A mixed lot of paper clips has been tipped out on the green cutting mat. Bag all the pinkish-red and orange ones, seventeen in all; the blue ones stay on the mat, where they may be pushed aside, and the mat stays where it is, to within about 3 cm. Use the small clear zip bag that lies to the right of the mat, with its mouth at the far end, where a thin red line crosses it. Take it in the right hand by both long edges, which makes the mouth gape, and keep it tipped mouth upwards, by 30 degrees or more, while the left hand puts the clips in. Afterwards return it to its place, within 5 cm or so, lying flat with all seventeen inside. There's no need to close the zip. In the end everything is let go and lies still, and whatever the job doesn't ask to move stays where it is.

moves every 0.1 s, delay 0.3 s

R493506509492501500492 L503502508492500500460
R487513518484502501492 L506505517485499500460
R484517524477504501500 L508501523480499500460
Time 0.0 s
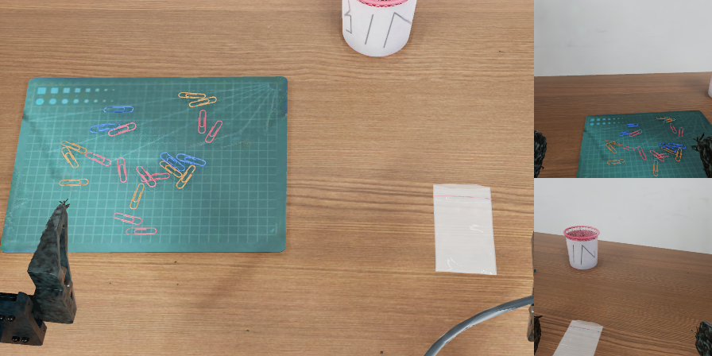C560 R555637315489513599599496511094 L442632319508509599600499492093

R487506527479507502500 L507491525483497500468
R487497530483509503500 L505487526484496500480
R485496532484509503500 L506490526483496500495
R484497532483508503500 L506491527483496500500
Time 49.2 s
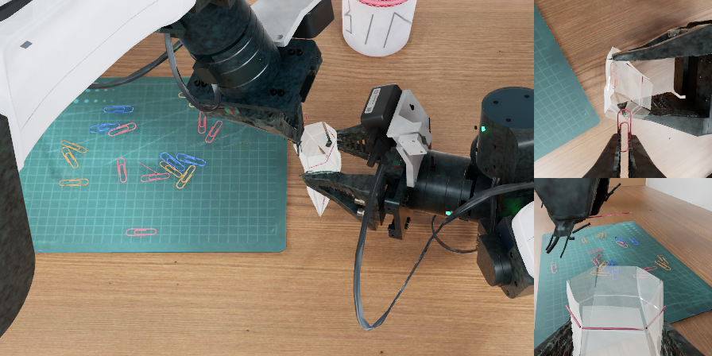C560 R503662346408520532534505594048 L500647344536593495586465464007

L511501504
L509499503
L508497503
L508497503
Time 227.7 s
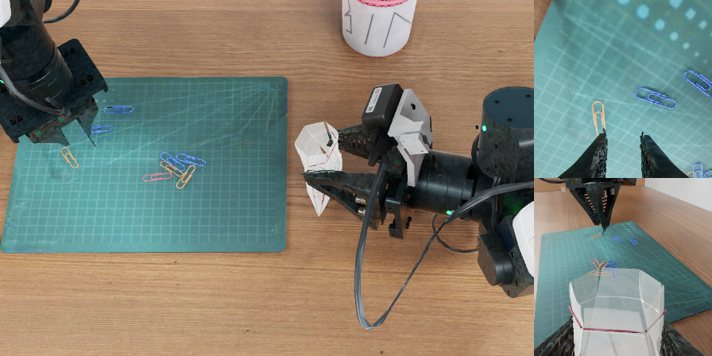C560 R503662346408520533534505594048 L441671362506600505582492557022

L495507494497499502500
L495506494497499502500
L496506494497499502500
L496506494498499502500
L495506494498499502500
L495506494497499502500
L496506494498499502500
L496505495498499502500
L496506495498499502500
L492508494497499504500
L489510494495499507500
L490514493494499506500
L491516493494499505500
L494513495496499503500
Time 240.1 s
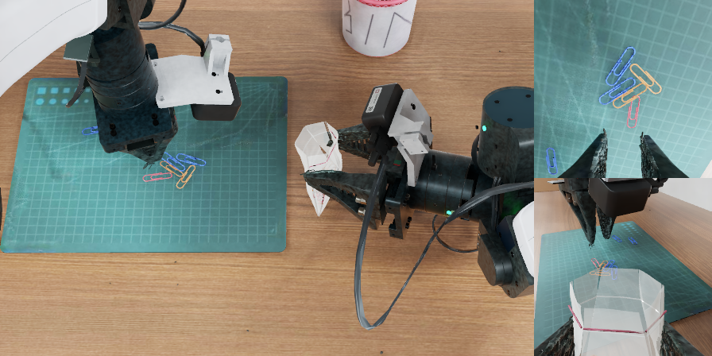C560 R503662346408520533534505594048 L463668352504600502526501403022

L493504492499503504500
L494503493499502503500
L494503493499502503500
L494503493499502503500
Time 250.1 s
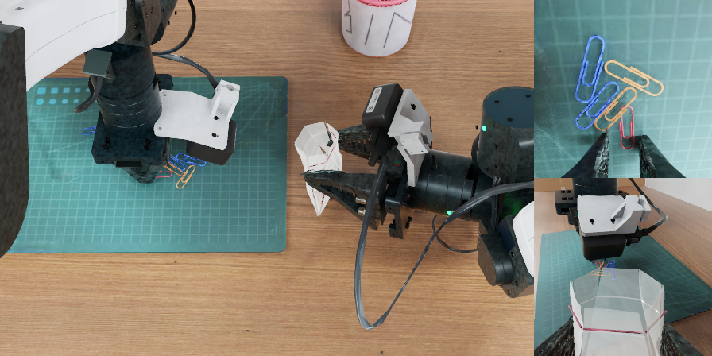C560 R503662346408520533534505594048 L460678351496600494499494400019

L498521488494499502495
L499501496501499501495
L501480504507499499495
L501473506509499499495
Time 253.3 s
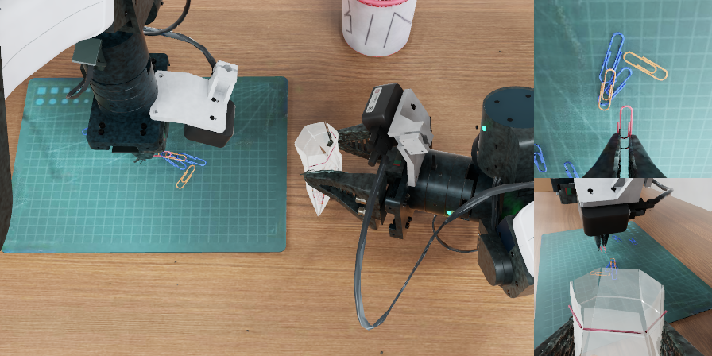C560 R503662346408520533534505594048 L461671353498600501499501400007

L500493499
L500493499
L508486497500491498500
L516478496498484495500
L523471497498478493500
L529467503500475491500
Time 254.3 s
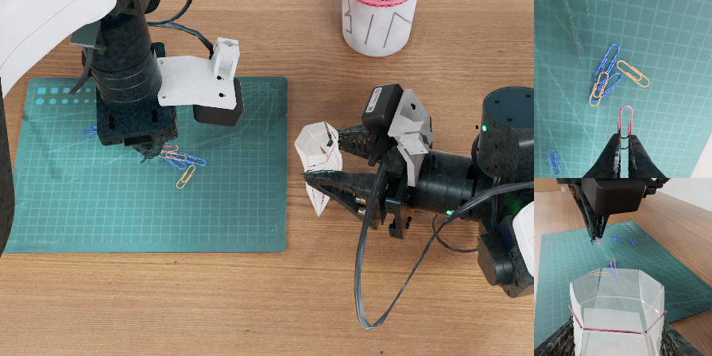C560 R503662346408520533534505594048 L464667351501600496517496402007

L534464499498473489500
L534463499498473488500
L534463498498473488500
L534462497498473489500
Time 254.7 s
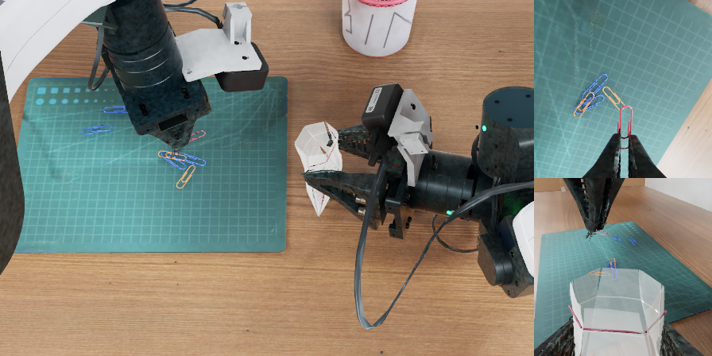C560 R503662346408520533534505594048 L472660350510599492541489409007

L536463496497473489500
L536465495497473489500
L537471494496473488500
L538475494496473488500
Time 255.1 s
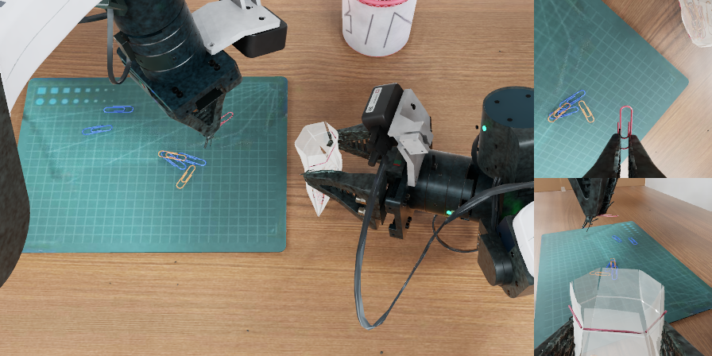C560 R503662346408520533534505594048 L481652349521597491563480425007

L539482493496473489500
L535489489494475490500
L526495488493480492500
L519500489493487496500
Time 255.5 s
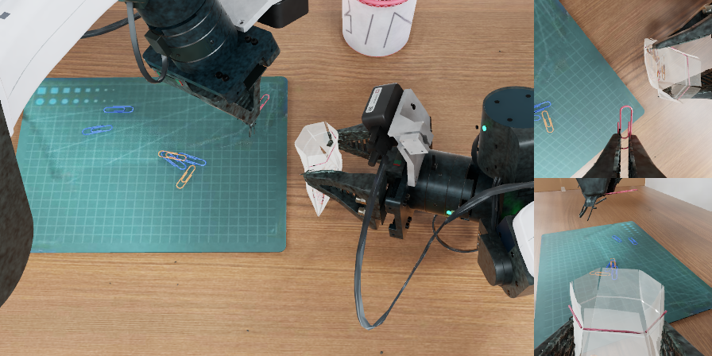C560 R503662346408520533534505594048 L491646349532595496578471444007

L514502491494492499500
L514504493495495500500
L513506494496497500500
L511508496496498500500
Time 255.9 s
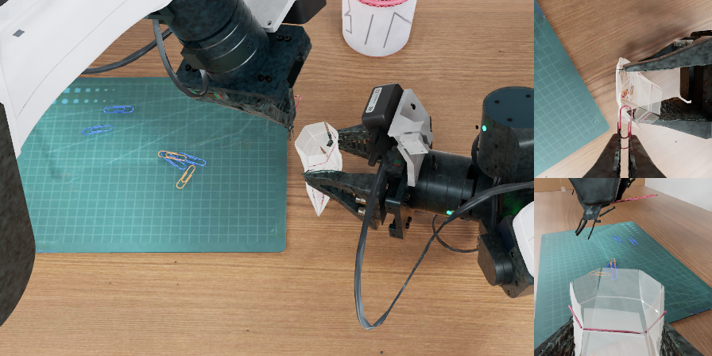C560 R503662346408520533534505594048 L498645348537593497585464461007

L511510497496499501500
L511512497496499501500
L512513497496499501500
L511509498
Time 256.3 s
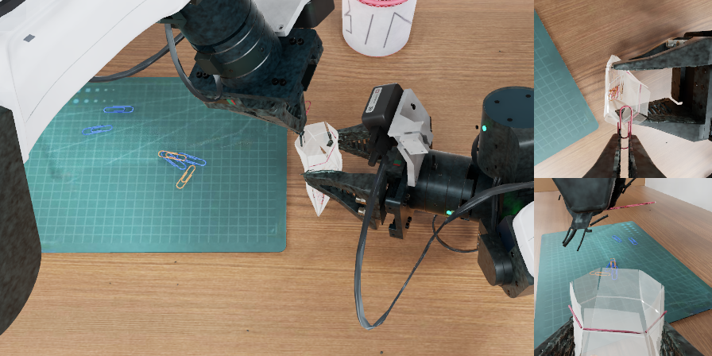C560 R503662346408520533534505594048 L500646346537593496586464464007

L509507500
L507506501
L507505501
L507504501
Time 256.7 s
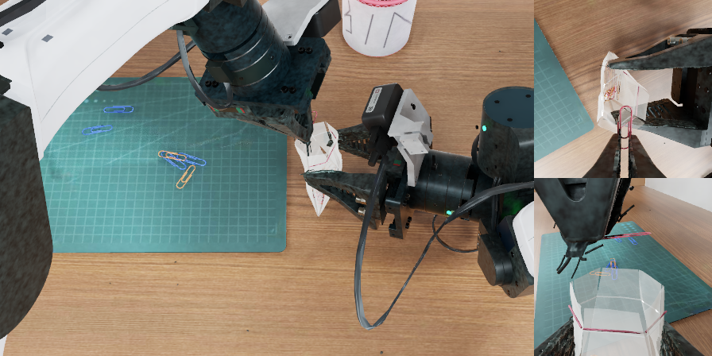C560 R503662346408520533534505594048 L502648345536593493587464466007

L507504501
L507504501
L507504501
L507504501
L507504501
L505503501
L503501501
L502500501
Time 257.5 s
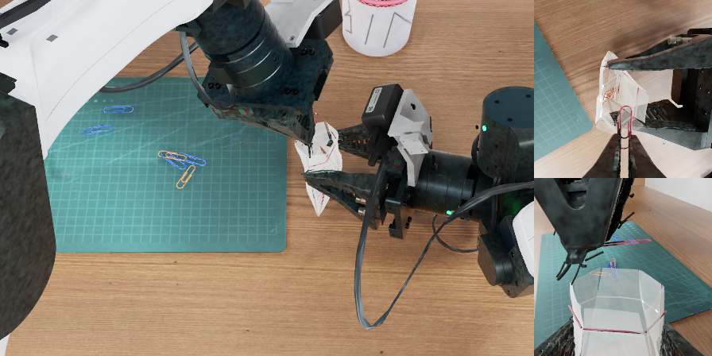C560 R503662346408520533534505594048 L502649345536593493587464467007

L501499501
hold
hold
hold
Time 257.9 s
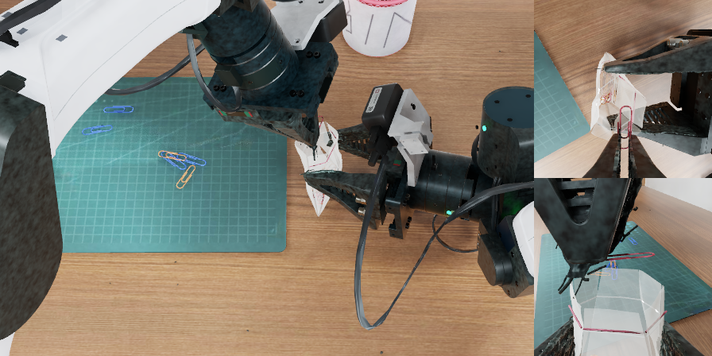C560 R503662346408520533534505594048 L503649345536593492587464467007

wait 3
L501508501499501501500
L500516501498502501500
L500517500498502502500
L499514498498502502500
L499508497498502501514
L498507497499501501507
L499506498
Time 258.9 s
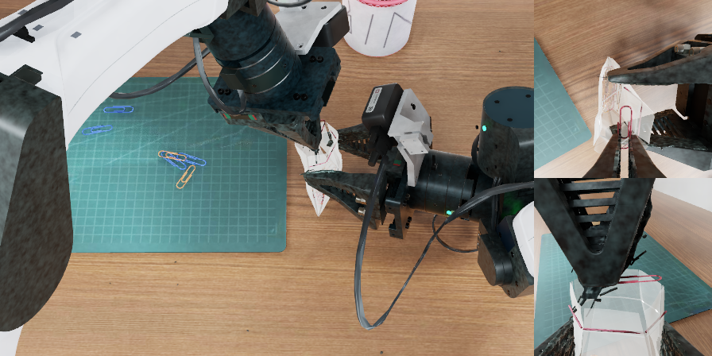C560 R503662346408520533534505594048 L504653346535593491587464467007

L498504497
L490489498500503504500
L483475499501504507500
L470476504504505509508
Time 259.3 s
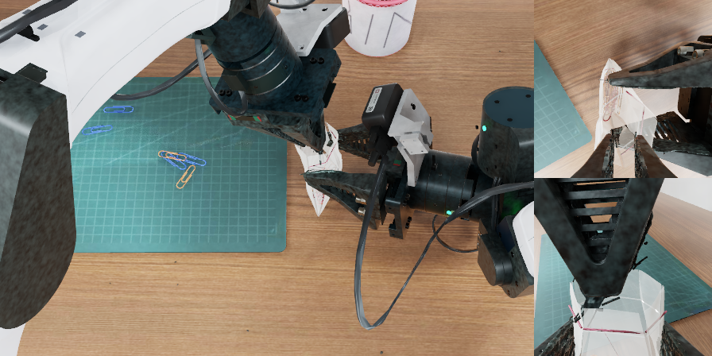C560 R503662346408520533534505594048 L504653346535593491587464467014

L460487509507505509508
L460496506505504509505
L455502505505504509500
L453507501504504509500
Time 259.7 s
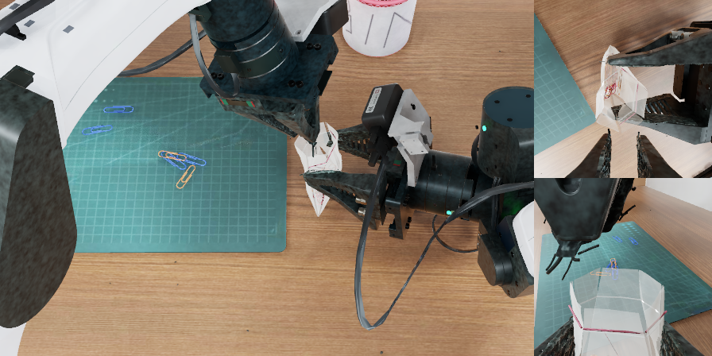C560 R503662346408520532534505594048 L501648345530595489588468464020

L450512498504505509500
L448513499505505509500
L450513498506505509500
L453513497505505509500
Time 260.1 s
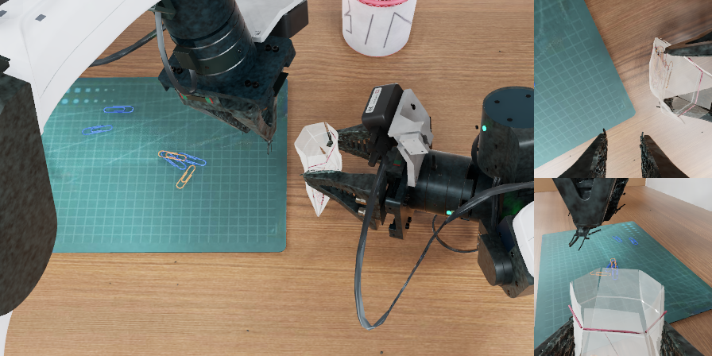C560 R503662346408520532534505594048 L490651348523597491589475462022

L460517498505505509500
L467519499505506509500
L472518498504505509500
L478510496502504507500
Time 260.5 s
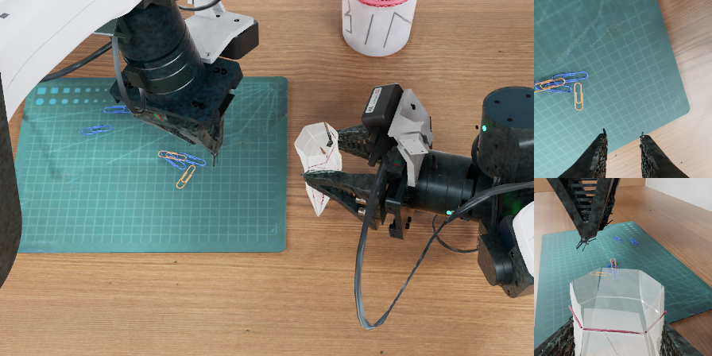C560 R503662346408520532534505594048 L478659350517598494589483458022

L482510496501503507500
L485512497501502506500
L487514496500501506500
L488516494499501506500
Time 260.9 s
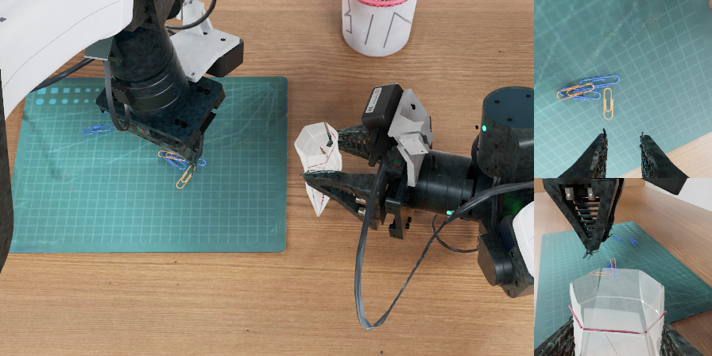C560 R503662346408520532534505594048 L473665351511599498588489453022

L489516494498501506500
L489518492497501506500
L489519492497502506500
L489519492497502506500
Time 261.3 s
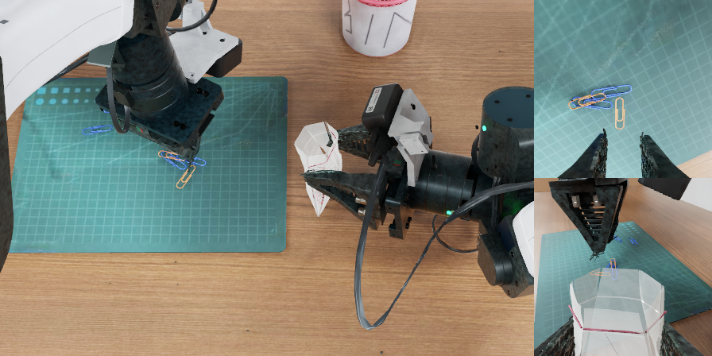C560 R503662346408520533534505594048 L472667353509600502588493452022

L490517491497502505500
L491514490497501505500
L491512490497501504500
L492511490497501504500
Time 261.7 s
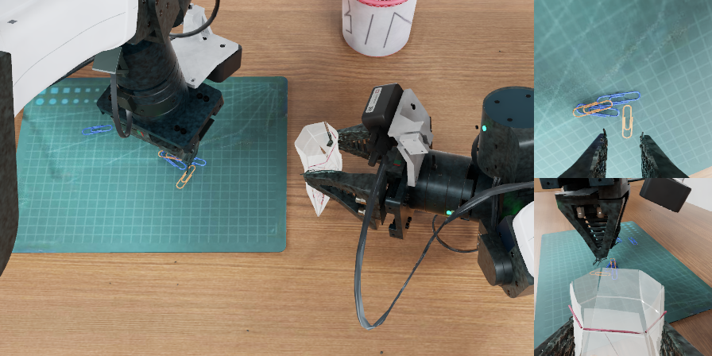C560 R503662346408520533534505594048 L471669354507600502588495452022

L493510490497501503500
L493510490496501503500
L493509490496501503500
L493509490497501503500
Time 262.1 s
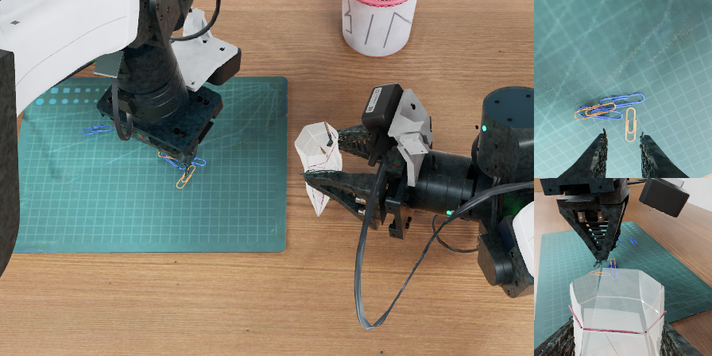C560 R503662346408520533534505594048 L471670354506600503588496452022

L493508490497501503500
L492508490497501504500
L493508490497501503500
L493508490497501503500
L493508490497501503500
L493508490497501503500
L493508490497501503500
L493508490497501503500
L494506493498501503500
L496503496
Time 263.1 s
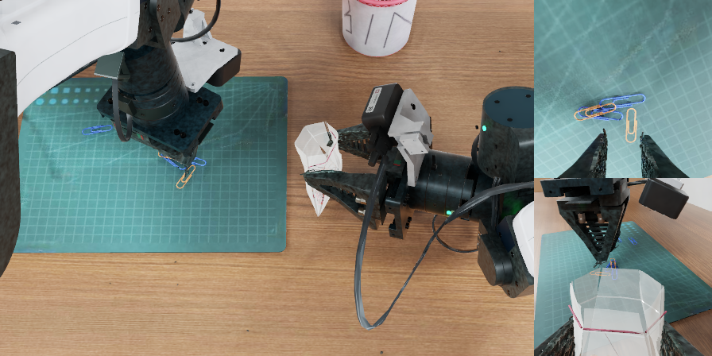C560 R503662346408520533534505594048 L471671354506600503588496452022

L497501498
L498500498
hold
hold
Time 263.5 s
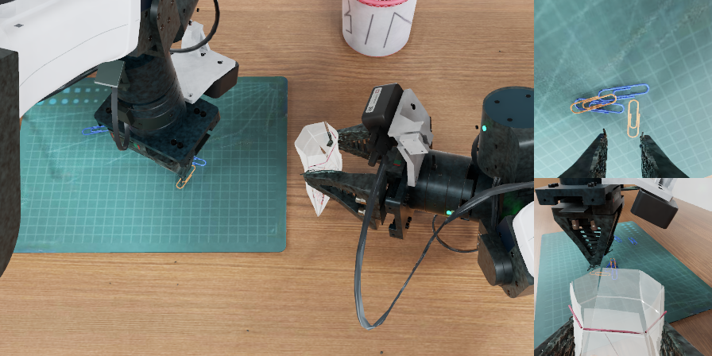C560 R503662346408520533534505594048 L469673352503600500587497452022

L501505496497501499500
L503510493495503498500
L503515492494502498500
L502517492494502499500
L502517491494501499500
L502516492494500499500
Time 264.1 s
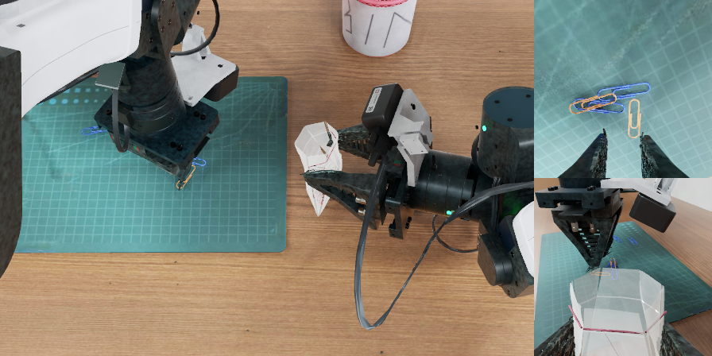C560 R503662346408520533534505594048 L469674351503600499587497450022

L501517492494500499500
L501518492494500499500
L502516492494500499495
L502515492494500499495
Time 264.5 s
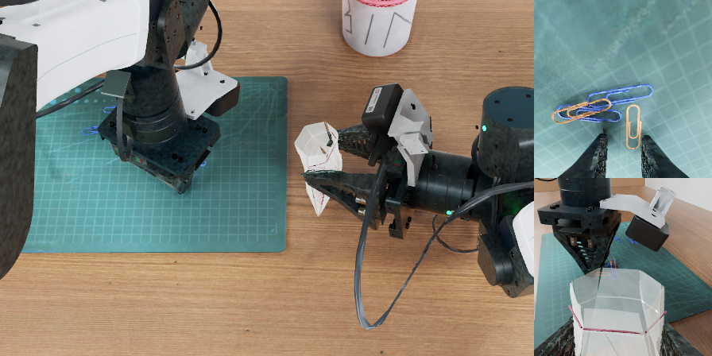C560 R503662346408520533534505594048 L469678350502600495586496450022

L502514493494500499494
L501513494495500499494
L501510495496500500494
L500508497497500500495
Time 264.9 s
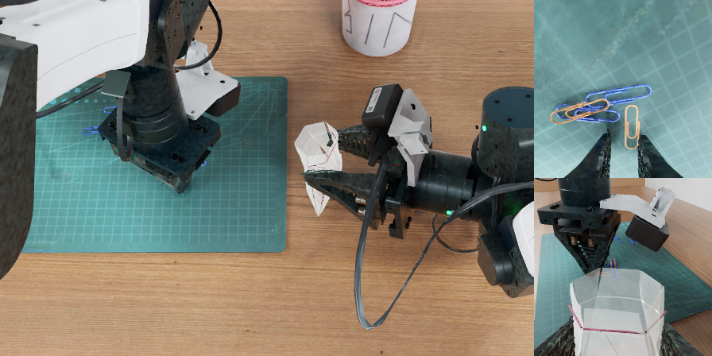C560 R503662346408520533534505594048 L469678350502600495586495450017

L501486503504500499495
L502465510510500497495
L514449508509498493495
L526434505507495488495
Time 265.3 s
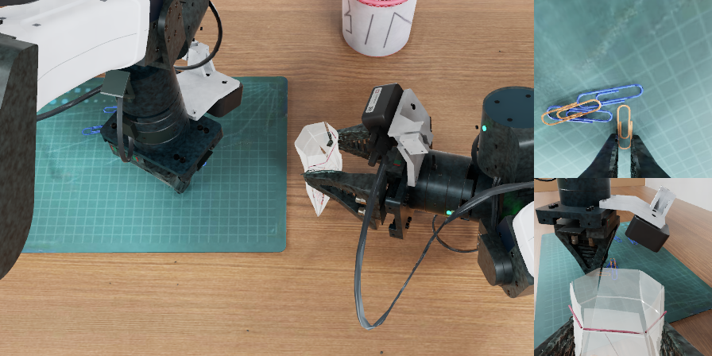C560 R503662346408520533534505594048 L470678349504600494586493450008

L537428503505493484495
L546427505504492480507
L550432502503491479500
L552436501502490478500
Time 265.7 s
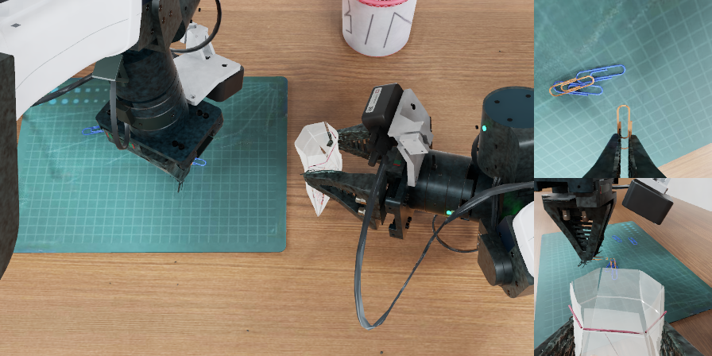C560 R503662346408520533534505594048 L472668348507600495587491451007

L551450498501490479500
L547462497501491481500
L541471497501492483500
L530474498501493487500
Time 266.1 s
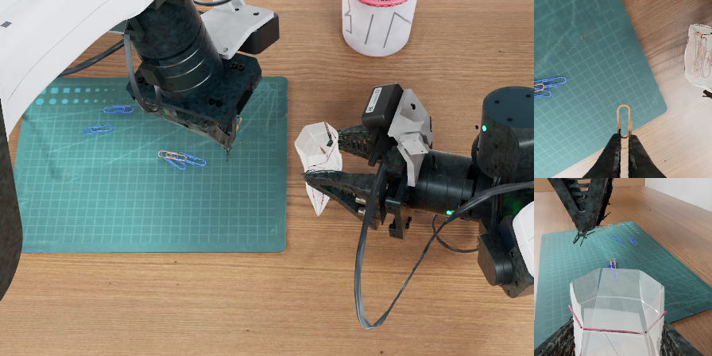C560 R503662346408520533534505594048 L484654348521598495587479456007

L522480497500495491500
L518485498499496494500
L517488499499497496500
L516490500500498497500
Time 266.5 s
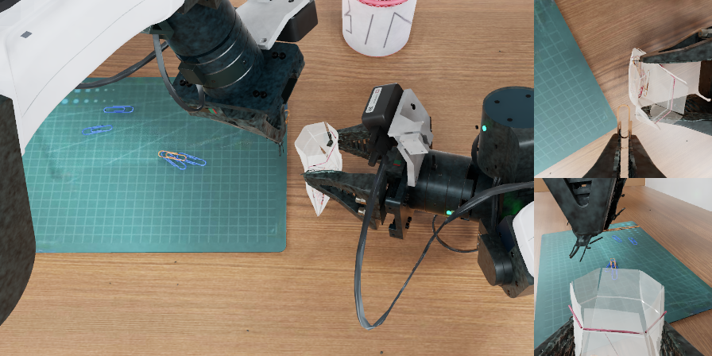C560 R503662346408520533534505594048 L496650346534594495587467463007

L514493502500498497500
L512496502499498498500
L512498503498498498500
L512499504
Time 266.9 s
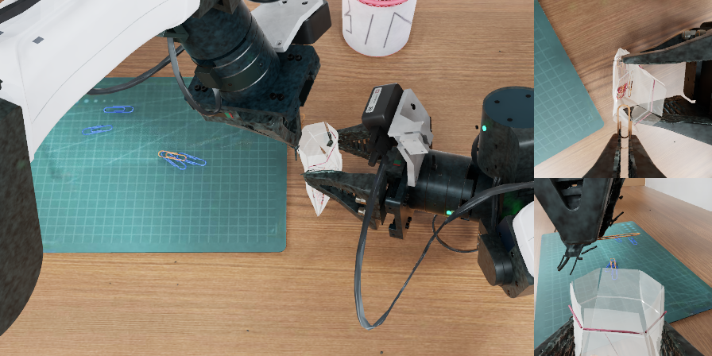C560 R503662346408520533534505594048 L499649345535594494587465464007

L511498503
L508496503
L507494503
L507493504
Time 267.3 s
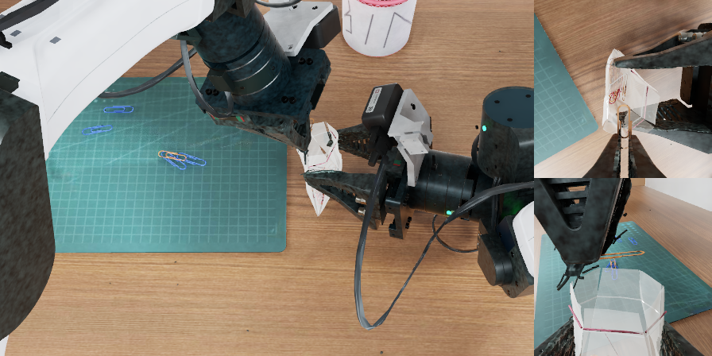C560 R503662346408520533534505594048 L501651345534594493587465466007

L506493504
L506493504
L507493504
L507493504
L506493504
L506493504
L506493504
L507493504
L507493504
L506495503
L505496502
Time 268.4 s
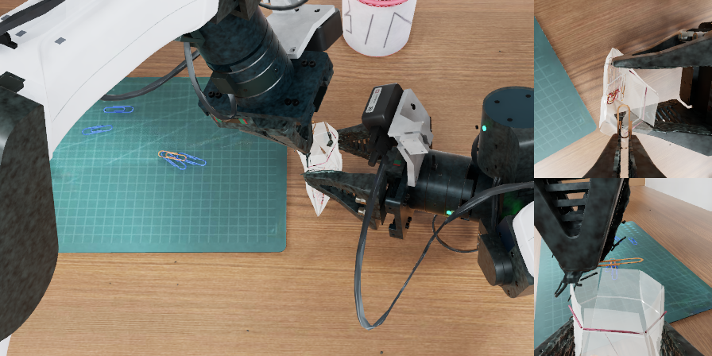C560 R503662346408520533534505594048 L502651344534594492587465466007

L505496502
L505496502
L505496502
L504496501
L503498500
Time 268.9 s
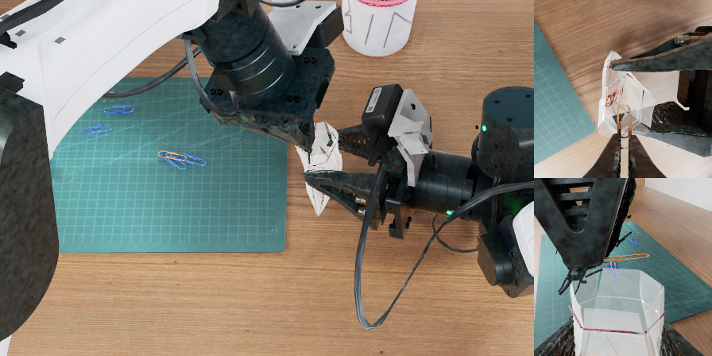C560 R503662346408520533534505594048 L502651345535594493587465466007

L502499500
hold
hold
hold
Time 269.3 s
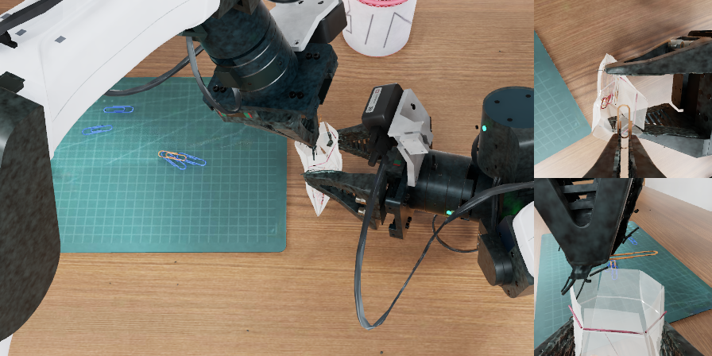C560 R503662346408520533534505594048 L503650345536593493587464467007

L500507501499501501500
L500515501498502501500
L500515500
L500512499
L499506498499501500514
L498506497499501501507
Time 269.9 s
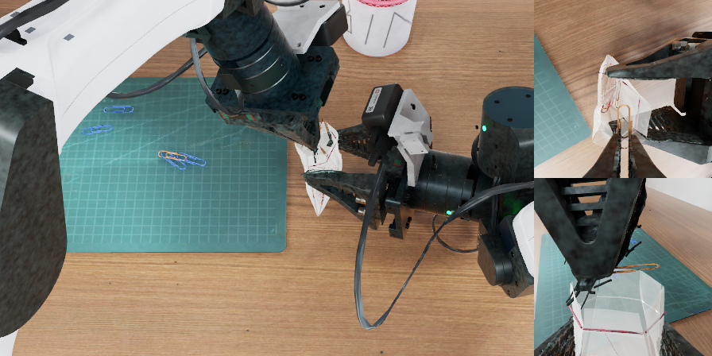C560 R503662346408520533534505594048 L503652346536593492587464467007

L498506496
L498505497
L496495497501509502500
L494484497502516504500
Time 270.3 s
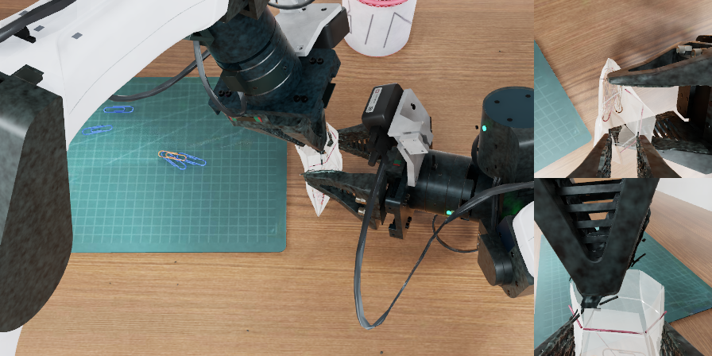C560 R503662346408520533534505594048 L504653346536593492587463467016

L491477501506522504500
L488477507509524504500
L479486510509526505500
L471495513509526506500
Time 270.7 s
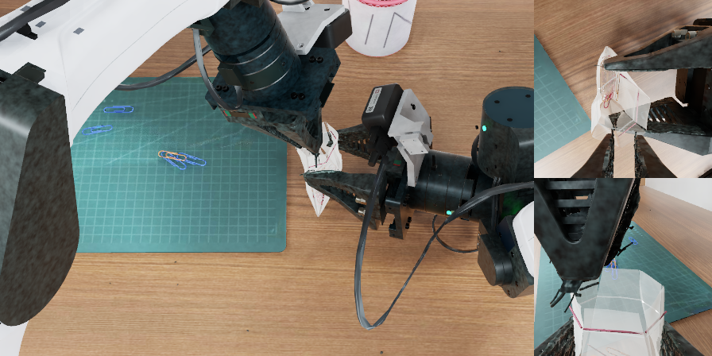C560 R503662346408520533534505594048 L503650344533593487585465462014

L464504514509527506500
L457509516509526507500
L455513514508527507500
L456515512508527507500
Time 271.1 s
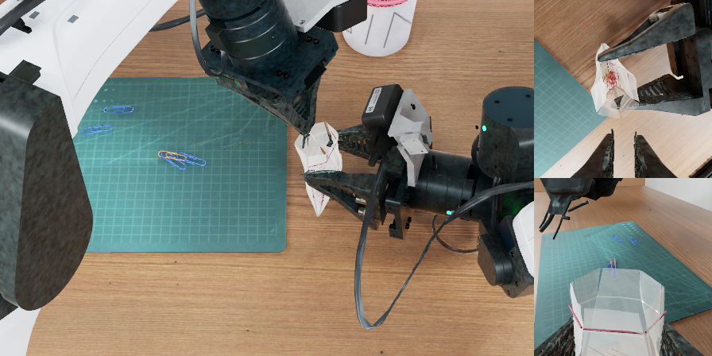C560 R503662346408520533534505594048 L500644345528595486574469440014

L456517510507528507500
L456519508506528508500
L455523506505528508500
L455525505504528508500
